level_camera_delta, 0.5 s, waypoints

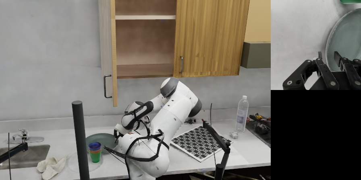R -113 852 1425, -42 90 14, -85 -44 28, 37. Camera 907, 0 32 95, 100 0 0

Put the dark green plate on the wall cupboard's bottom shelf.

R486529507499501499499
